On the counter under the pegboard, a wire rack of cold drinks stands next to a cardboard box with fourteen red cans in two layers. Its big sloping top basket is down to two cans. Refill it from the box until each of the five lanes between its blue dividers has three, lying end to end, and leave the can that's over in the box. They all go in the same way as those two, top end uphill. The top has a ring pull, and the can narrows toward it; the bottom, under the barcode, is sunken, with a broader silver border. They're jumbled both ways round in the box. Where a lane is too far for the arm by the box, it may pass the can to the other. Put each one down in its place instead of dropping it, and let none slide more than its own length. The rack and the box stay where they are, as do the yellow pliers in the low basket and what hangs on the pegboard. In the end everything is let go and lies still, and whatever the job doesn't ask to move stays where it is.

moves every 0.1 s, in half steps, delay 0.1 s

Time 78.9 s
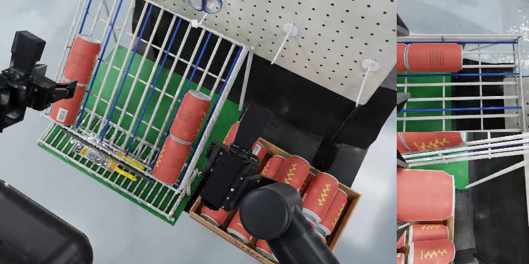C567 R512710332515582556588515455064e551664232 L420707373525568569590510457070e332634314

R437422597529500487490
R439422596526502482490
R441432596524502481490
R447440598523504479490
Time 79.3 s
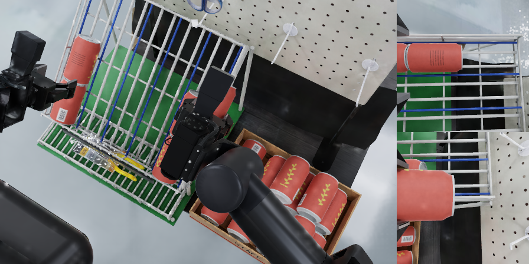C567 R499695354526566570589511457064e540666249 L420707373525568569590510457070e332634314

R473476587513508478490
R490504576506510480490
R509518550502510487490
R511518530500506493490e484486524
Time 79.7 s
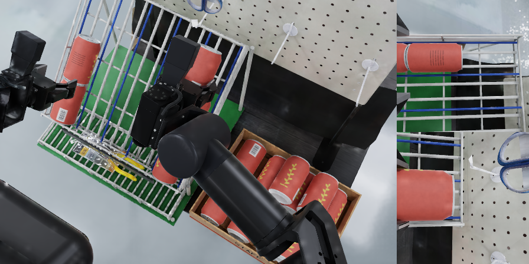C567 R497696366537560571588503452064e532664260 L420707373525568569590510457070e332634314

R509506515e498486513
R504496507
R500490504
R500490504
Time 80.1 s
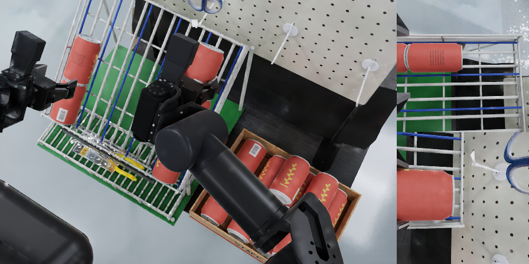C567 R498698367539560570587501451064e531663262 L420707373525568569590510457070e332634314

R500490504
R500490504
R499492503
R501494502
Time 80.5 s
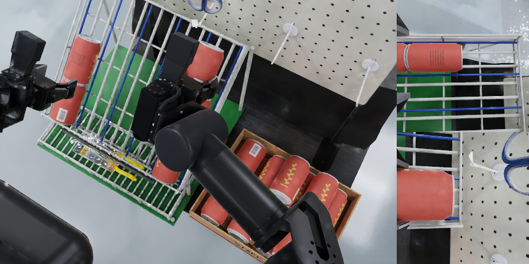C567 R498698368539559570587501451064e531663262 L420707373525568569590510457070e332634314

hold
hold
hold
hold
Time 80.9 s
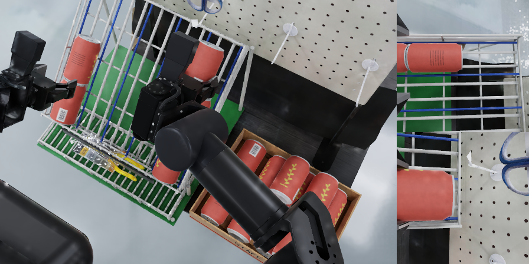C567 R498697368540559570587501450064e529663263 L420707373525568569590510457070e332634314

hold
R503508505497506495490
R506516510492510491490
R510530517491510489490
R515540521491508489490
R517546520495506491490
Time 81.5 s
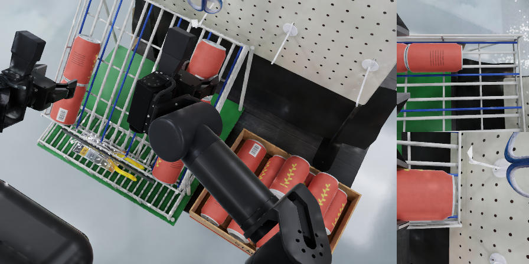C567 R500702371547560565583493445064e526662266 L420707373525568569590510457070e332634314

R515544521
R513536513e492496507
R509528506e497494507
R505512504
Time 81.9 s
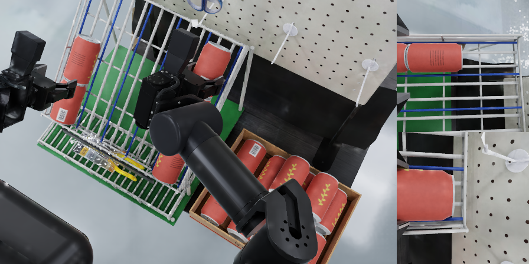C567 R503708374549559564583492444064e523662268 L420707373525568569590510457070e332634314

R500506500
R499504498
hold
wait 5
R500500500498500501514
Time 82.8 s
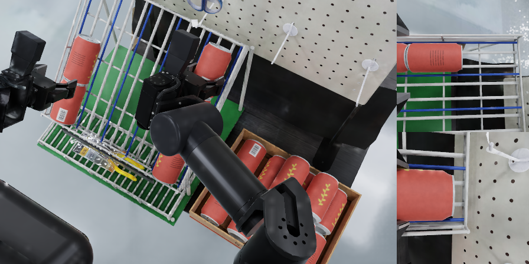C567 R503709375549559564583491444064e523662268 L420707373525568569590510457070e332634314

R500500500500500500506
R492486491500500500505
R483478475
R475458459505490509500
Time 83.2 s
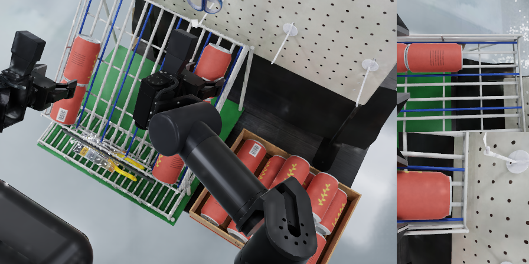C567 R501706373549559564582491444071e526662266 L420707373525568569590510457070e332634314

R472446447510484517500
R500466427501486521500
R520490413493488523500e583490429
R557526416480496517500e574486429
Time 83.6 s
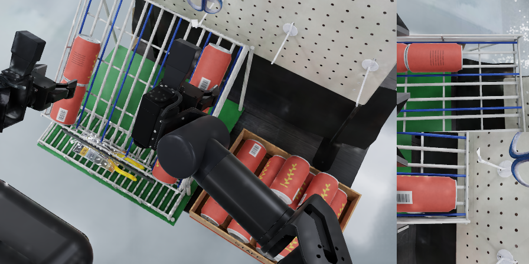C567 R500699359534564569588505452071e537661257 L420707373525568569590510457070e332634314

R574550422473500509500
R583560429469504507500
R586568427467506508500
R586568429467506508500
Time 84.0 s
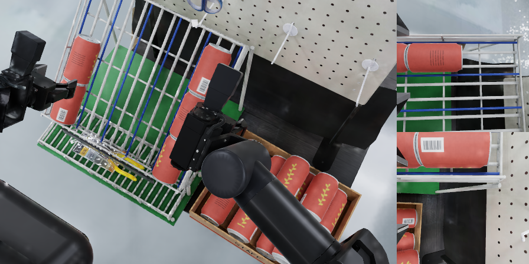C567 R515710344529580553587500451071e548659246 L420707373525568569590510457070e332634314

R590568429466508506500
R587568431466508506500
R587568431466506506500
R584572435471506506500
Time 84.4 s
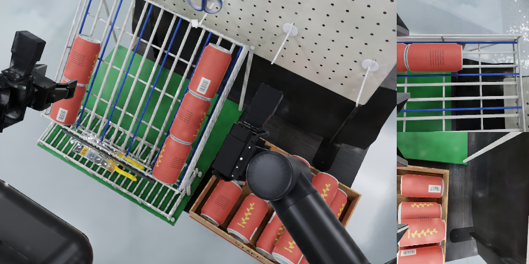C567 R532723330526591531585493448071e552657239 L420707373525568569590510457070e332634314

R581576441473506505500
R565580456479504504500
R551578472485504502500
R527562483489502502500
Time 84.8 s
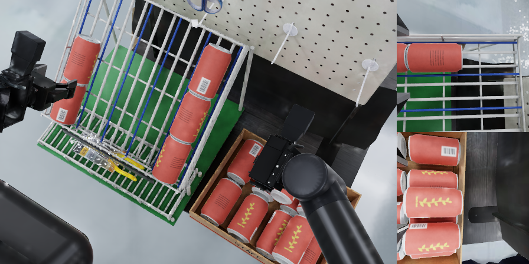C567 R545738322525595518584488447071e553656238 L420707373525568569590510457070e332634314

R514550489494500501500
R503528493
R499514491
R499506494
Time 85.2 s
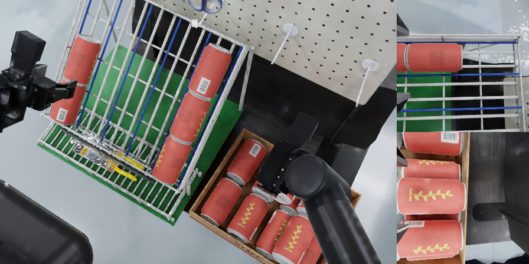C567 R547744322524596516584488447071e552658240 L420707373525568569590510457070e332634314

R499506494
R499506494
R500504496
hold
hold
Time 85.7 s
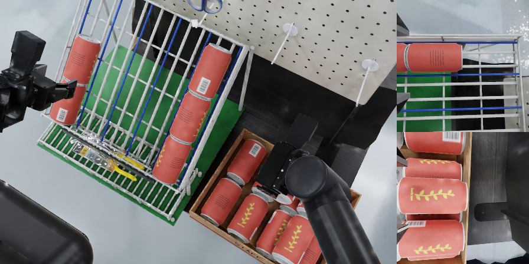C567 R547744321524596515584487447071e551658240 L420707373525568569590510457070e332634314

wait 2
R507524503501502502500
R510548505502502503500
R515568505
R516574507
R512560504
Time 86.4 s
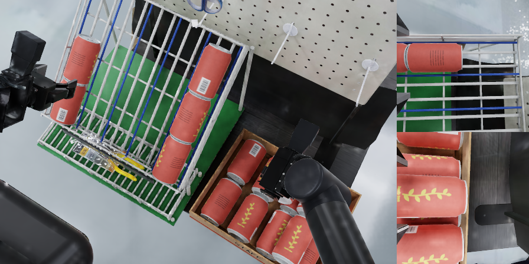C567 R550757323522596516584490447071e548661243 L420707373525568569590510457070e332634314

R508544502
R507520503
R503506501
hold
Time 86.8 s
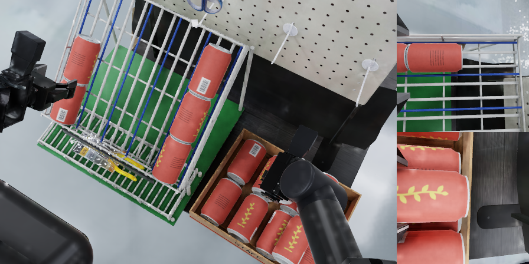C567 R551762323523596516584489446071e545663246 L420707373525568569590510457070e332633314

hold
hold
R501498502501500502460 L506500494499502494500
R501498502501500502460 L511498491497502490500
R499498503500500500460 L518500480491504482500
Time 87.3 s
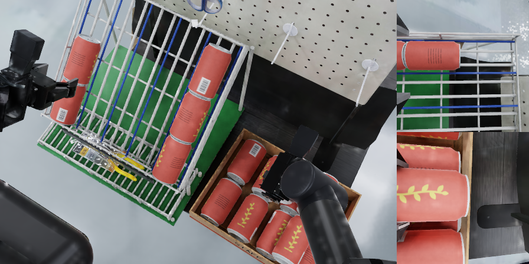C567 R551762323522596516584490447064e545663245 L421706373528568568590507456070e332631314

R498498501500500500460 L528496473491506473500
R497478502500500500460 L533498466488508468500
R498456501 L539498460483508464500
R499414510 L542496458482508462500
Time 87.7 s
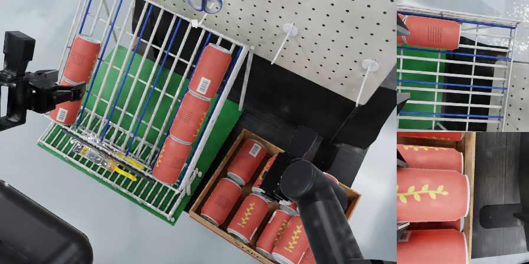C567 R550759322522596515584489447064e547661244 L430705367548563560586480452070e332627315

R501382513 L544494457482508462500
R477374516509496511490 L546494456480508463500
R454380514515492521490 L547494455478506464500
R431402506519488531490 L550492456478506464500
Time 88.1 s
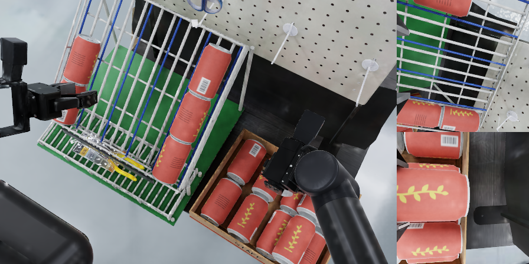C567 R544737323514597519586498448064e553656238 L439703359568555549573451452070e332629314

R419420505523486538490 L554490453477508465500
R409434501523486542490 L555490455477508465500
R405442497521486543490 L555488455476506468500
R402446496522484545490 L556486457475506471500
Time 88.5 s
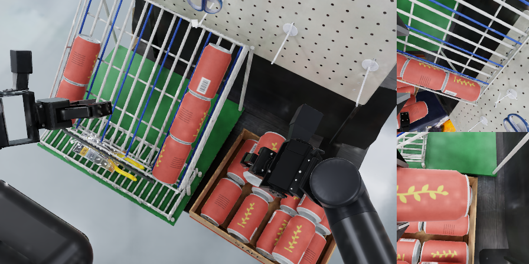C567 R526723323482593533586531459064e557653230 L450701349583543536556428459070e332639312

R402446496522484545490 L559482455475508471500
R404446495522486545490 L560482457473508472500
R403446494522486545490e495526473 L562482456473508474500
R403446494522486545490e492530479 L557484459476508480500
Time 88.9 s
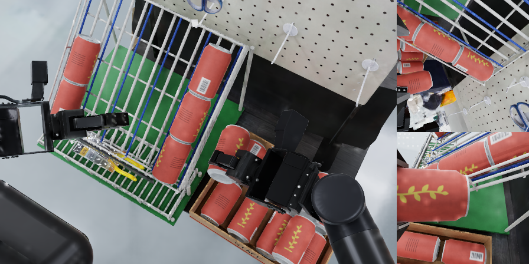C567 R505712322450575543573564476064e558656224 L463698339592532523538412472070e334651309

R401446495522486545490 L553484461477508481500
R415452495521486539490 L544488469480506486500
R426458498518488534490 L537490473483506491500
R448470499512492523490 L526494482488504496500
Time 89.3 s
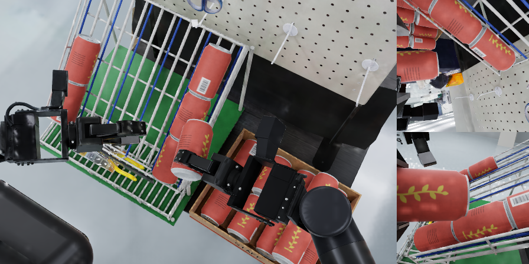C567 R487703321427550546553584492064e556660222 L472696332596526514528405484070e337661307

R462478499508494516490 L519494489492502495500
R484486500505498509490 L509498495
R495492503
R499494503
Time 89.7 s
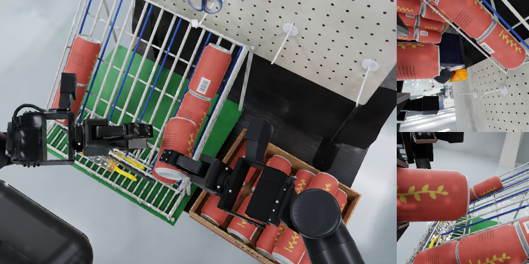C567 R483701320423544546547588496064e555662222 L474695331596524512526404487070e339664307

R502492503
R502492503
R501492502
R499494503
R498496501
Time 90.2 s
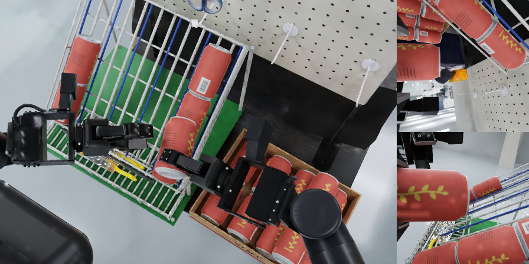C567 R483700320423543546547588497064e555662222 L474695330596524512526404487070e339665307

hold
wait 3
L517508501501502502518
L536514502501502502518
L555514506500502500513
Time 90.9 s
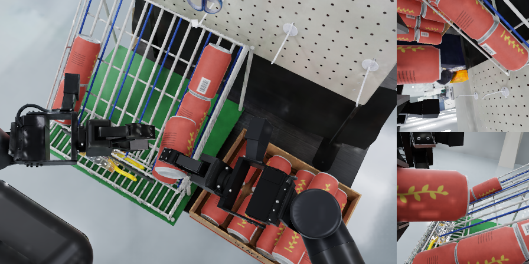C567 R483700320423543546547588497064e555662222 L477697331596525512527405487085e343668307

L567516506
L556510508
L544506506
L522504505
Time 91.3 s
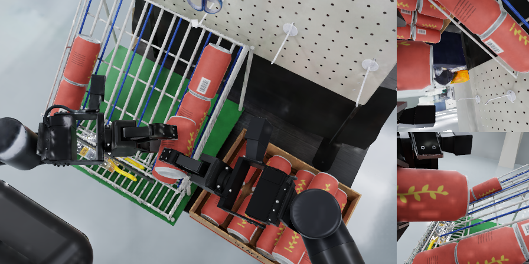C567 R483700320423543546547588497064e555662222 L489699332596525511526404487088e351677308

L507500500
hold
hold
L500502500500500500460
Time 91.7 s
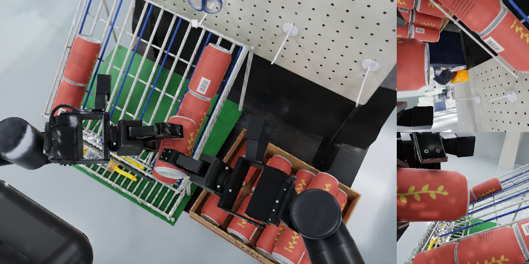C567 R483700320423543546547588497064e555662222 L489700332596525511526404487083e353678308

L500502500500500500460
L500500500500500500460
L500500500501500502460
L500500500500500500460
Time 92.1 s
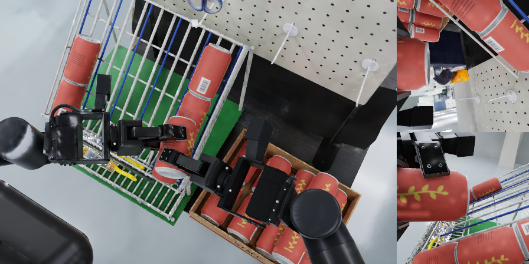C567 R483700320423543546547588497064e555662222 L489699332596525511526404487064e353678308

L500502500500500500460
hold
R500500500500500500514
R502500499500500500514 L500500500
